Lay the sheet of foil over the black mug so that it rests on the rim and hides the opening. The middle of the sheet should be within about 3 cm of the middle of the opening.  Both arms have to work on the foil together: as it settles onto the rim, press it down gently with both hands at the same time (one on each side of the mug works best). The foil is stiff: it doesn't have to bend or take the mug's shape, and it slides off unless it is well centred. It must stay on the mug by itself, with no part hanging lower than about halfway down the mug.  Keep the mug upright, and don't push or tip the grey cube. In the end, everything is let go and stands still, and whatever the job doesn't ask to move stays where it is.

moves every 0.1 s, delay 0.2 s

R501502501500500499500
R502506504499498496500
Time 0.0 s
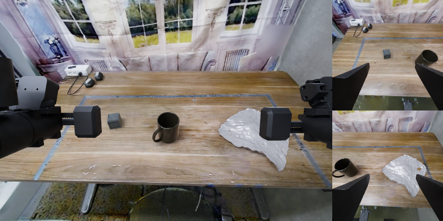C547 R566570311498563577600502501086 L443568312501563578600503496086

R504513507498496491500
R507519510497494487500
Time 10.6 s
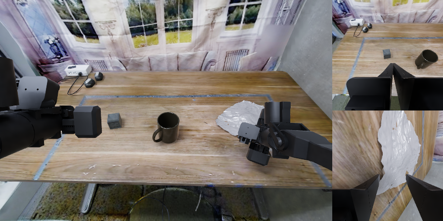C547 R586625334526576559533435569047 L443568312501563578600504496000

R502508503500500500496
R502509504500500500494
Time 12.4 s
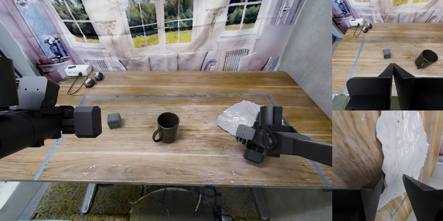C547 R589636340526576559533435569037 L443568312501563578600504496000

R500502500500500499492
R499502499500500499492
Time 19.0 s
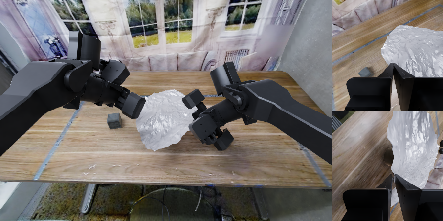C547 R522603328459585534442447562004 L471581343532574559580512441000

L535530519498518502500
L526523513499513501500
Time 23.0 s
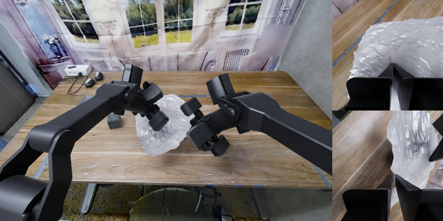C547 R521610327459585534442447562004 L491609353546577544556513418000

L500502499
L500502499
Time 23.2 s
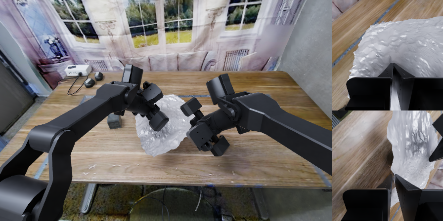C547 R521610327459585534442447562004 L491609353546577544556513418000

L500502500
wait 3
R500500500 L499495499
R499498500 L498489498
R499498500 L499490498
R499498500500500500537 L500493499
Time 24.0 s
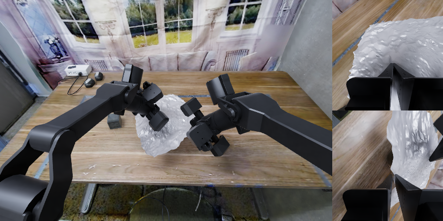C547 R521611327459585534442447562004 L490609353546577544556512418000

R500498500500500500537 L501495500
R499498500500500500529 L500496501
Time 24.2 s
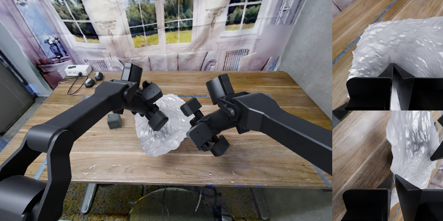C547 R521610327459585533442448562007 L490608352546578543556512418000

R500498500500500500508 L500496501
R500498501 L500497501
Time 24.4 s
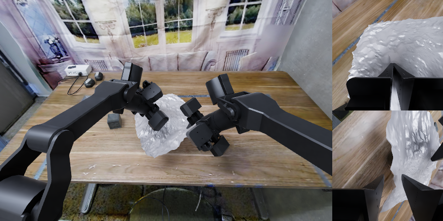C547 R521610327459585533442448563037 L490608352546578543556512418000

hold
hold
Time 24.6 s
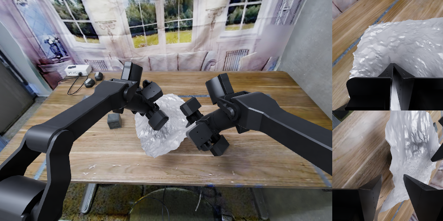C547 R521610327459585533442448563039 L490608353546578543556512418000

hold
R502497499 L497496497
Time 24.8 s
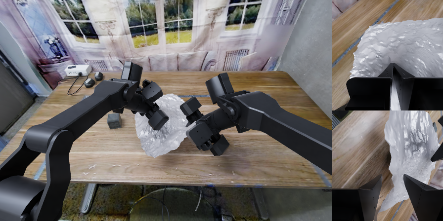C547 R521610327459585533442448562039 L490607353546577543556512418000

R503496497 L494491495
R503494496 L493489493
R502492497 L493490492
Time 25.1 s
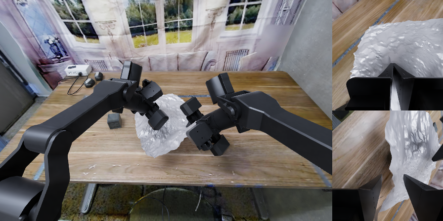C547 R521610327459585533442448563039 L490607352546577543556512418000

R502493497 L493491493
R509481492 L490485488500499501540
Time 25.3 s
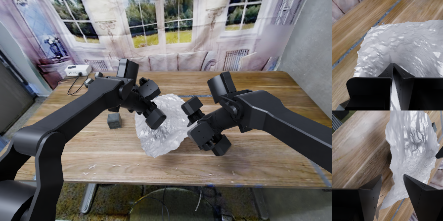C547 R522609326459585533442448563039 L489604351546577544557512418000

R516468486500501500500 L487478484499497500540
R518465483498507501500 L485475480498494500540
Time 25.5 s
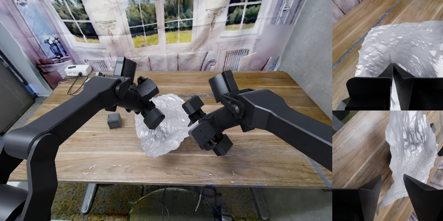C547 R523607325459585533442448563039 L487601349546577543557512418004

R517470483496512503500 L484476480497492500540
R515477483495514504540 L484478479497490500538
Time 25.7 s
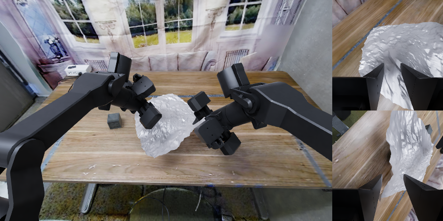C547 R526602324460585533443448563039 L485598347546577544557512419030

R515478484496514504540 L485476479498490500526
R514479485496515503532 L485477479498490500500
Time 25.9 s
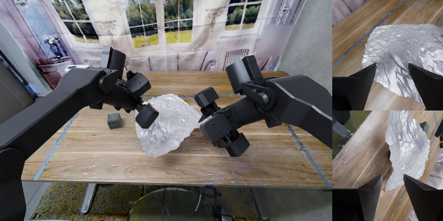C547 R529594319461586534451449571047 L481591342542578545563510423071

R514479485495515504510 L485477479497490500500
R508487491497509502500 L491486488498494499500
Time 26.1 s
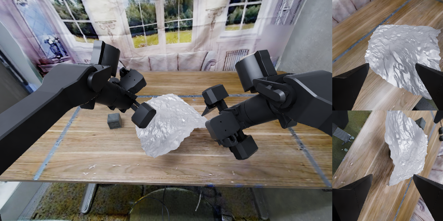C547 R532590316463586536459450577080 L479586338539579547568510428087

R503495497499503501500 L496495496
hold
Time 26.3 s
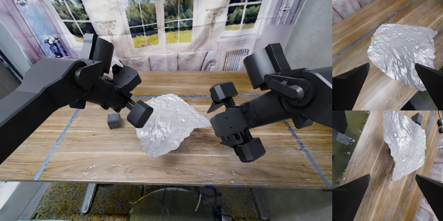C547 R534587314464586536466452581085 L477583335537580548572509431086

hold
hold
